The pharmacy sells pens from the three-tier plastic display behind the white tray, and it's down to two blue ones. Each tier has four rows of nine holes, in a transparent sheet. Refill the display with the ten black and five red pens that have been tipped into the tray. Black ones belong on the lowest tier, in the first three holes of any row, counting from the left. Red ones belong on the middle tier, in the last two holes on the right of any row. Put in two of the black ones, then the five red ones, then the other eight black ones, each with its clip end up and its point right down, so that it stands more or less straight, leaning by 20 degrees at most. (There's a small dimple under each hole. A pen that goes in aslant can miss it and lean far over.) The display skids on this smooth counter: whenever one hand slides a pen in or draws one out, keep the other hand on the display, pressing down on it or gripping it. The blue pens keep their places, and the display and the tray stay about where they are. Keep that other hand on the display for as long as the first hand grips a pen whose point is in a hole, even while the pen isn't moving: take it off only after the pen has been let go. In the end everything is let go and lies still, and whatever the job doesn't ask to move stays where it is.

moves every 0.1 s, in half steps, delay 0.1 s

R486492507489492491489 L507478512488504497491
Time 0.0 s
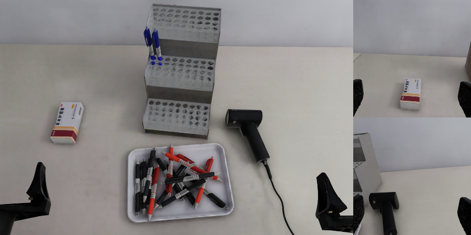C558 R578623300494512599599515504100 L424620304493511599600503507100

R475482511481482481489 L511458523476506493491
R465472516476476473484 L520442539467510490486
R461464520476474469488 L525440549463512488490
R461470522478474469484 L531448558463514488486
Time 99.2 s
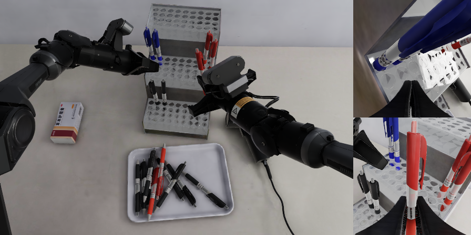C558 R516624363451529582585495553010 L487638380579555527559441445000

R532456540532514530491 L498520498
R520476541521510523491 L498520498
R510492541513508513491 L496520498
R502500540509506510491 L496520498
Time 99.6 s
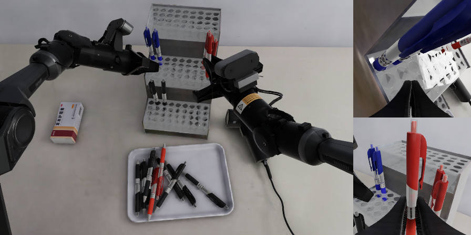C558 R518619368452513587587499548010 L487638380579555527559441445000

R502498532506504508491 L496520498
R504498528506504506491 L496520498
R503498524504504504491 L496520498
R501500524504504504491 L496520498
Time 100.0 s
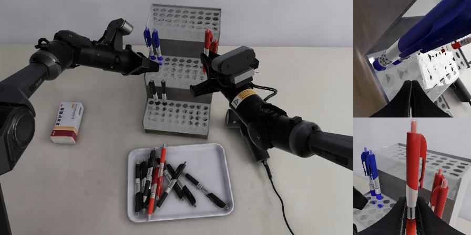C558 R517619373453511587588499548010 L487638380579555527559441445000

R501500524 L496520498
R499502522 L496520498
R501502520 L498520498
R505502516 L498520498
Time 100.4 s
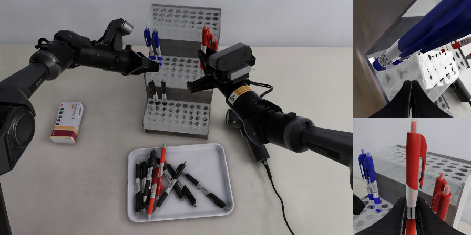C558 R515620375453510588588499548010 L487638380579555527559441445000

R507502510 L496520498
R506502508 L496520498
R506502508 L496520498
R508502508 L496520498
R508502508 L496520498
R506500506 L496520498
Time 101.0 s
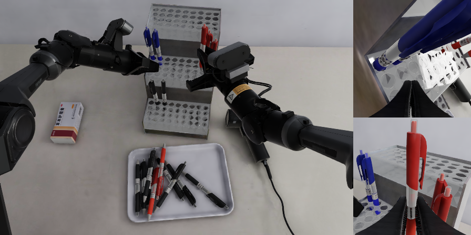C558 R515620376453510588588500547010 L487638380579555527559441445000

R506498504 L496520498
R504496504 L498520498
R502496502 L498520498
L496520498
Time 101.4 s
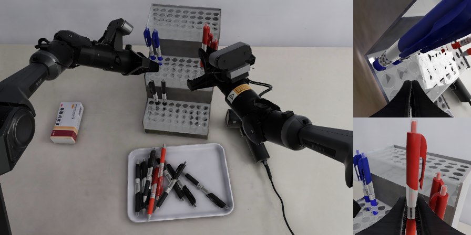C558 R516620377454509588589500546010 L487638380579555527559441445000

L496520498
L496520498
R502508500 L496520498
R502516498498500500491 L496520498
R502526498 L496520498
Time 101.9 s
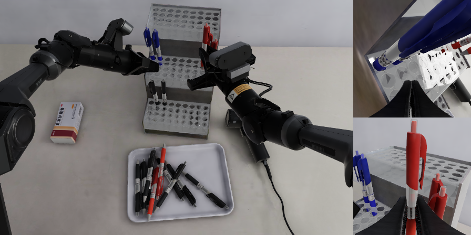C558 R516620377454508588589500546010 L487638380579555527559441445000

R502532498 L496520498
R502540496 L496520498
R502544496 L498520498
R502544496 L498520498
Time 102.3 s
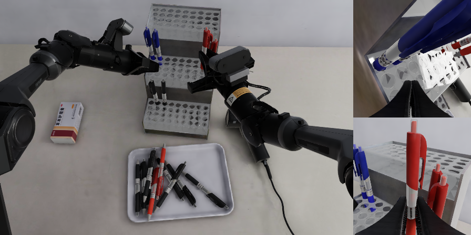C558 R516625377454508588589500546010 L487638380579555527559441445000

R502540496 L496520498
R502534496 L496520498
R502530496 L496520498
R502528496 L496520498
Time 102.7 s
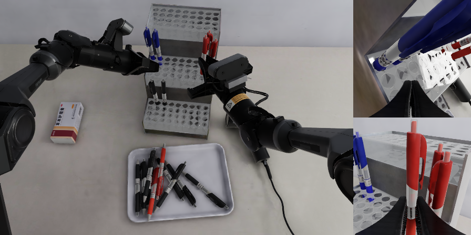C558 R516629377454508588589500546010 L487638380579555527559441445000

R502528496 L496520498
R502528494 L496520498
R502528494 L496520498
R502522494 L496520498
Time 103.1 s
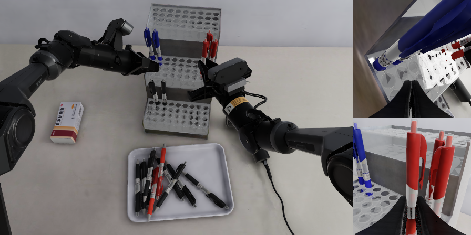C558 R516632377454508589589500546010 L487638380579555527559441445000

R502516496 L498520498
R502512496 L498520498
R502512496 L496520498
R502512496 L496520498
R502512496 L496520498
R502512496 L496520498
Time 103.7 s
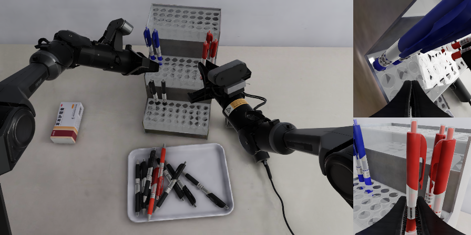C558 R516633377454508589589500546010 L487638380579555527559441445000

R502508496 L496520498
R500506498 L498520498
R500504498 L498518498
R500504498 L496518498
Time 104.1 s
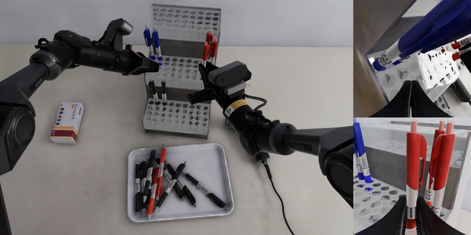C558 R516634377454508588589501546010 L487638380579555527559441445000

R500504498 L496518498
L496518498
L496518498
L496518498
L498518498
L498518498
R500502500498500500514 L498518498
R500502498498500500509 L496518498
R500502500498500500505 L496518498
R498494502 L496518498
R498488504 L496518498
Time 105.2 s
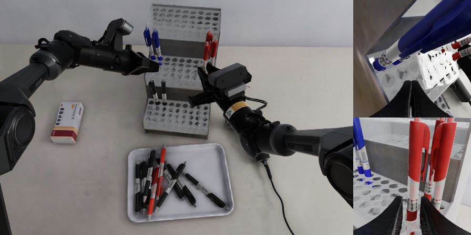C558 R517636376454511588589501546019 L487638380579555527559441445000

R498490502 L496518498
R505488488 L498518498
R513488473 L498518498
R520486457504498500500 L496518498
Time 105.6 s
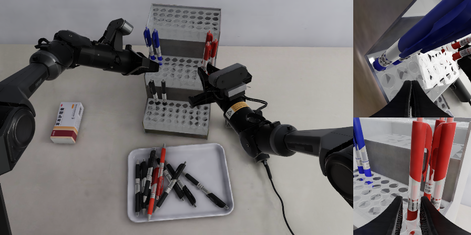C558 R517636376454511588589501546019 L487638380579555527559441445000

R521484447504498498500 L496518498
R501488446503492488500 L496518498
R481494449503486478500 L498518498
R457502454504480468500 L498518498
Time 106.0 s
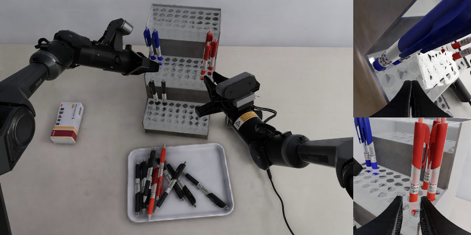C558 R520635368453513588588499547019 L487638380579555527559441445000

R443512453502476460500 L496518498
R439518451502472456500 L496518498
R441520451502472456500 L496518498
R445518453504472456500 L496518498
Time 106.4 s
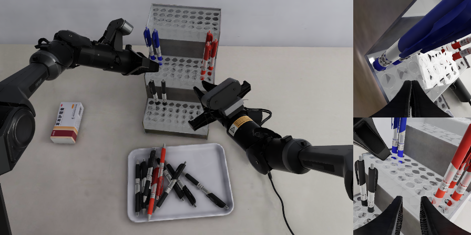C558 R513637361446523581579481558019 L487638380579555527559441445000

R447514453506472456500 L496518498
R451510453508470458500 L498518498
R453506453508470458500 L498518498
R457506452508470460500 L498518498
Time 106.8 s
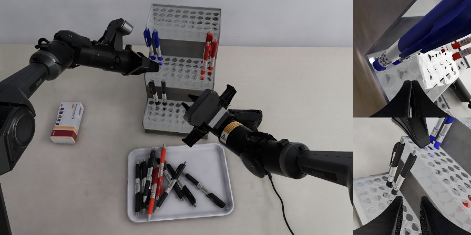C558 R505641352441538571560462571019 L487638380579555527559441445000

R461506452510470459500 L496518498
R467506452510470459500 L496518498
R469504452512470459500 L496518498
R473504453512470459505 L496518498
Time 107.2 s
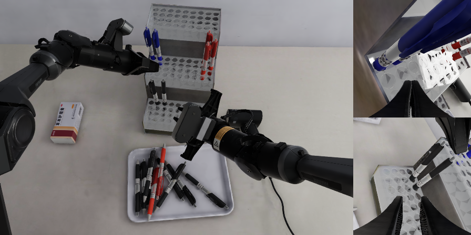C558 R500643345440550562537448577019 L487638380579555527559441445000

R475504453512470459505 L496518498
R481502453512470461500 L498518498
R483502453512470461500 L498518498
R486504457512470461500 L498518498
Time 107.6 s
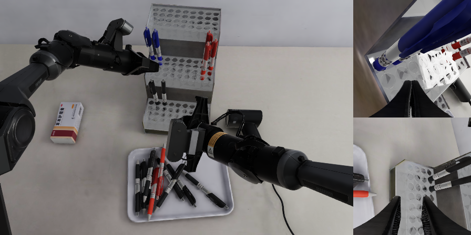C558 R498645337442561555511439579023 L487638380579555527559441445000

R486504461512470461500 L496518498
R482510469512468461500 L496518498
R479516475512468461500 L496518498
R477522479512468459500 L496518498
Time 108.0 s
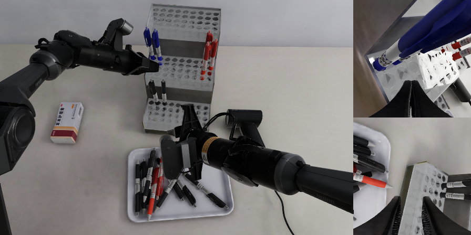C558 R496647332447569550487435575023 L487638380579555527559441445000

R477530481510470459500 L496518498
R479534483510470457500 L498518498
R481534485508470458500 L498518498
R483532485508470458500 L498518498
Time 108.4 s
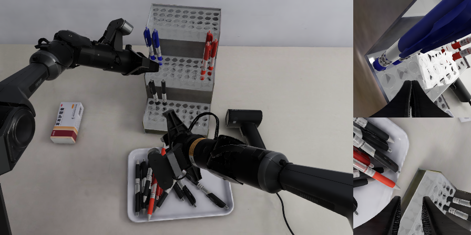C558 R493651330455577545461437567023 L487638380579555527559441445000

R485530485508470458500 L496518498
R487530483508470460500 L496518498
R489528485510470459500 L496518498
R491526484510470457500 L496518498
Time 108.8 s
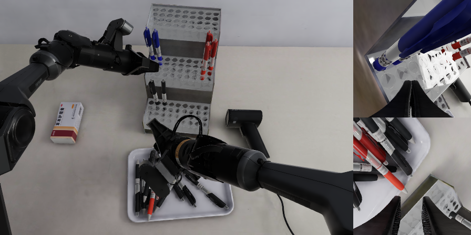C558 R491655328466584542437446556023 L487638380579555527559441445000

R491524486508470458500 L498518498
R493522486508470458500 L498518498
R495520486508470458500 L496518498
R497518486508470458500 L496518498
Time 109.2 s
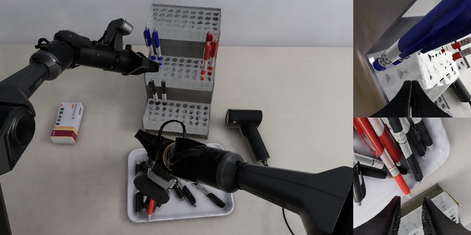C558 R490659327478588542419460542023 L487638380579555527559441445000

R499516486508470456500 L496518498
R501514486508470456500 L496518498
R501512486508470456500 L496518498
R501508486508472456500 L498518498
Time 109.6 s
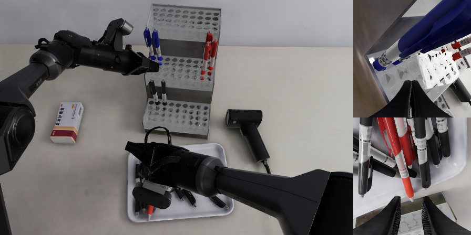C558 R490661325494590543405481525023 L487638380579555527559441445000

R503506486508472456500 L498518498
R503504490504480468500 L496518498
R504504494503490480500 L496518498
R502504496501496490500 L496518498
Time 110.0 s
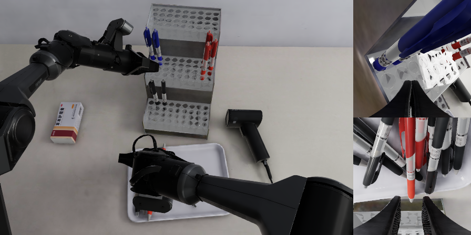C558 R489661324504589546401497513023 L487638380579555527559441445000

R502504496500498494500 L496518498
R500504494 L496518498
R500502494 L498518498
R500502494 L498518498
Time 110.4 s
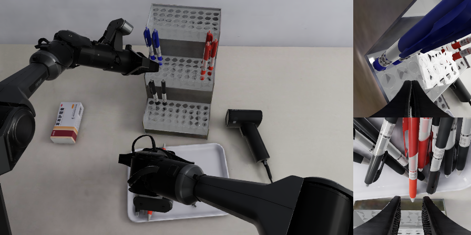C558 R490661324505589546401499513023 L487638380579555527559441445000

R500502496 L498518498
L496518498
L496518498
L496518498
L496518498
L496518498
R498520504494500502500 L496518498
R496534508490500503500 L498518498
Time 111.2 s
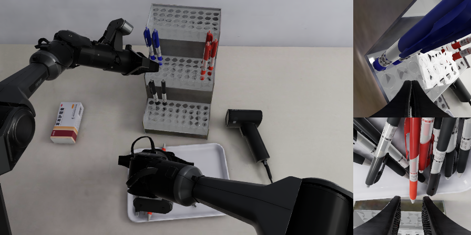C558 R490662324506589546401500512023 L487638380579555527559441445000

R495542510488500503500 L498518498
R497530512492500502500 L498518498
R497522514496500504500 L496518498
R497520512 L496518498
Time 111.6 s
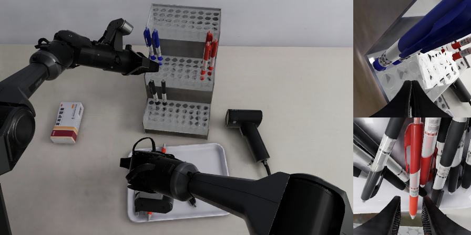C558 R490667324507591541401502511023 L487638380579555527559441445000

R497520512496502506500 L496518498
R497520512 L496518498
R499514512 L496518498
R499512512 L498518498
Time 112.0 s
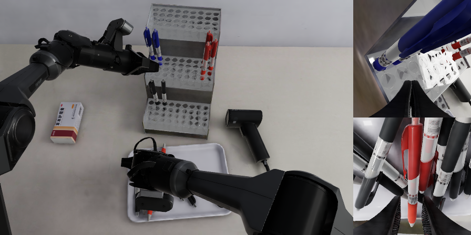C558 R490671325506592540401502512023 L487638380579555527559441445000

R499512512 L498518498
R499516514 L496518498
R499512512 L496518498
R499506510 L496518498
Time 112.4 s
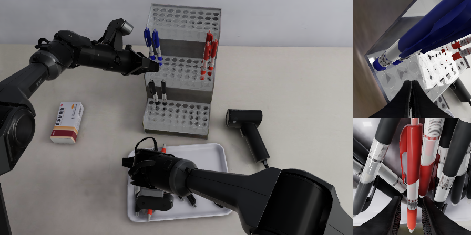C558 R490673326506592539401501512023 L487638380579555527559441445000

R498500508 L498518498
R498500508 L498518498
R498500508 L496518498
R498500506 L496518498
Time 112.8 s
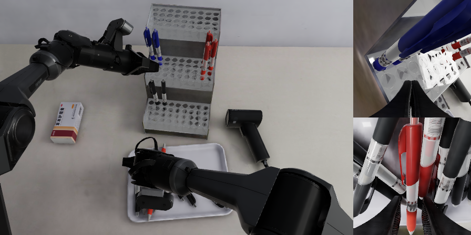C558 R489673326505592539401501512023 L487638380579555527559441445000

R500500504 L496518498
L498518498
L498518498
L496518498
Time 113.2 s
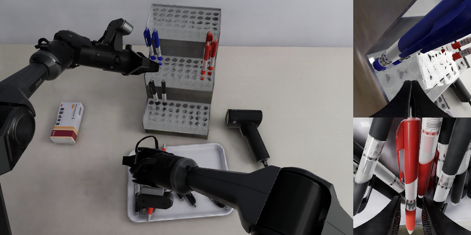C558 R489673327505592539401500512023 L487638380579555527559441445000

L496518498
L496518498
L496518498
L496518498
R500500500500500500477 L498518498
R500500500500500498477 L498518498
R500500500500500498491 L496518498
R500500500500500500491 L496518498
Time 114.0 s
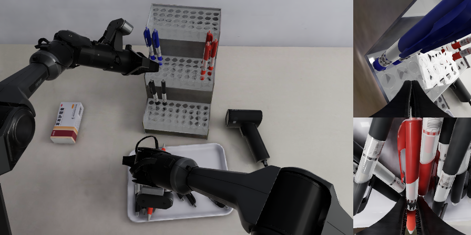C558 R489673327505592539401500512010 L487638380579555527559441445000

R498500500500498500491 L496518498
R500482500 L498518498
R502466500 L498518498
R500440500 L496518498
R500418500500502502491 L496518498
R500436498 L496518498
R502462496 L496518498
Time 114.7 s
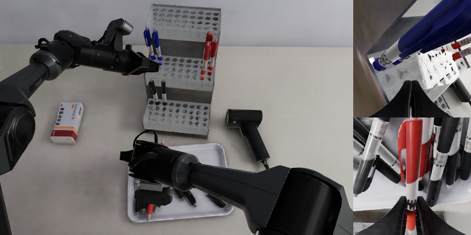C558 R489664328504591540401499512010 L487638380579555527559441445000

R502486496 L498518498
R502492496 L498518498
R502492496 L496518498
R500492496 L496518498
R500492498 L496518498
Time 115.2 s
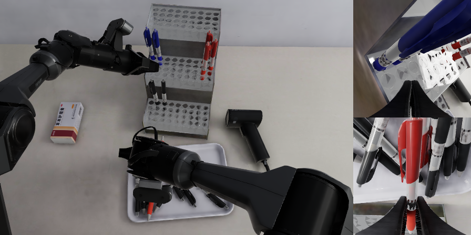C558 R489663327504592540401500512010 L487638380579555527559441445000

R500492498 L498518498
R500494500 L498518498
L496518498
L496518498
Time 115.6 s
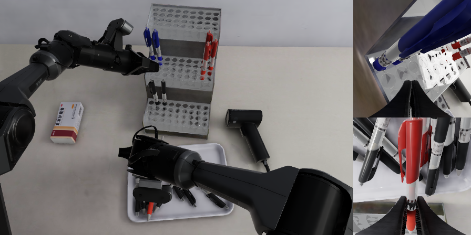C558 R489662327504592539401499512010 L487638380579555527559441445000

L496518498
L498518498
R498498506499510512491 L498518498
R497494512499520524491 L496518498
R493490516498528534491 L496518498
R491490517498532538491 L496518498
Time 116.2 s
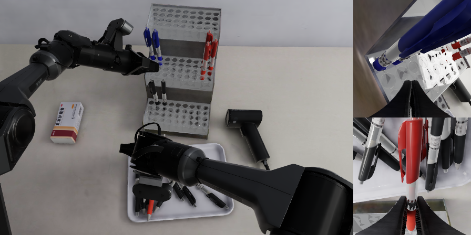C558 R489661329499592539402491520010 L487638380579555527559441445000

R491490515496532538491 L496518498
R491490515496532538491 L496518498
R493488516496532538491 L498518498
R493486516496532540491 L498518498
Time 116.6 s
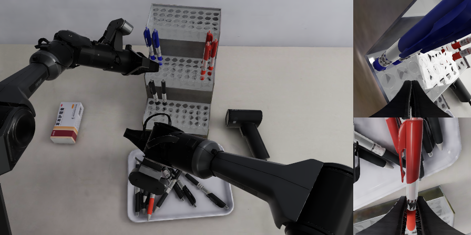C558 R488658332488591539411472537010 L487638380579555527559441445000

R493482516496532540491 L496518498
R495482518496532540491 L496518498
R495480518494532540491 L496518498
R497478518494532540491 L498518498
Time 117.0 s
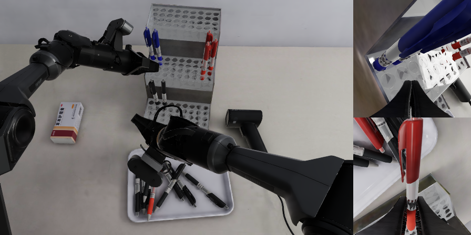C558 R488655335477588541427457552010 L487638380579555527559441445000

R497476520494532540491 L498518498
R499474520494532540491 L496518498
R499472520494532540491 L496518498
R501472520494532540491 L496518498
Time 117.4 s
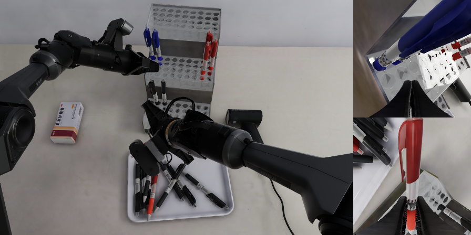C558 R488651338468584543444446564010 L487638380579555527559441445000

R503470522494532540491 L498518498
R505470522494532542491 L498518498
R507468524494532542491 L496518498
R507468524494532542491 L496518498
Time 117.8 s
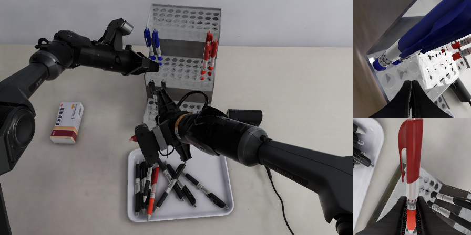C558 R490646342459578547469439573010 L487638380579555527559441445000

R509470524492532542491 L496518498
R511472523492532542491 L498518498
R515474523492532542491 L496518498
R517474525492532542491 L496518498
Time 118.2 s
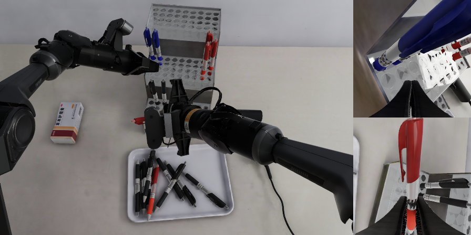C558 R492641346453571553495438579010 L487638380579555527559441445000

R519472525492532542491 L496518498
R519472525494530542491 L498518498
R523472525494530542491 L498518498
R525472525494530542491 L496518498
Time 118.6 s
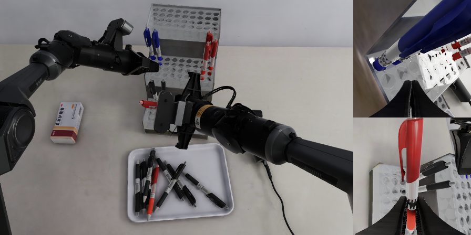C558 R496637350448562559525444579010 L487638380579555527559441445000

R528470526494530542491 L496518498
R530470526494530544491 L496518498
R532468526494530544491 L496518498
R533468524494530544491 L498518498
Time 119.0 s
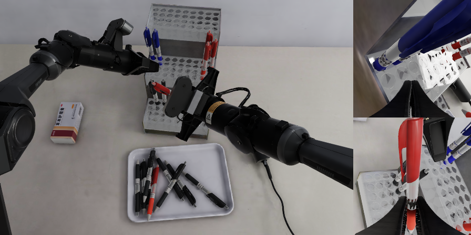C558 R502633354447553566550456575010 L487638380579555527559441445000

R535468522496528542491 L498518498
R539468522498528544491 L496518498
R543466522498528544491 L496518498
R545466521498528544491 L496518498
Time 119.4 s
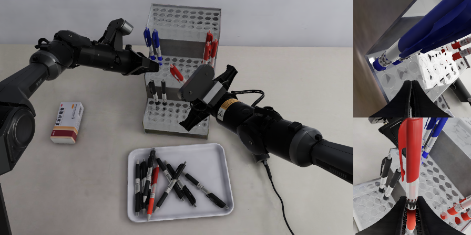C558 R507629358448545573567468567010 L487638380579555527559441445000

R545466519499528546491 L498518498
R547466519501528546491 L498518498
R545470521500526544491 L498518498
R541472524502524540491 L496518498
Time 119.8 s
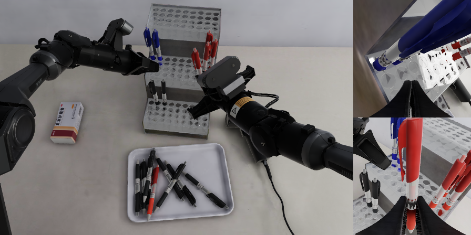C558 R516624362452533581584489554010 L487638380579555527559441445000

R522484531502516530491 L496518498
R506492534503510518491 L496518498
R494502532503506510491 L496518498
R491504527502502506491 L496518498
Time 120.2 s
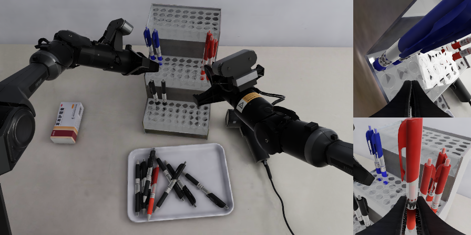C558 R518622366455528585588499547010 L487638380579555527559441445000

R491504523502502506491 L498518498
R491502521 L498518498
R489502521 L496518498
R489502521 L496518498
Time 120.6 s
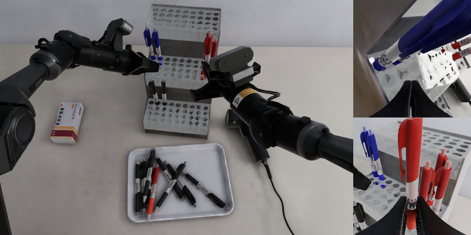C558 R517623369455528585589501546010 L487638380579555527559441445000

R489502521 L496518498
R491504519 L496518498
R495502512 L496518498
R496504508 L498518498
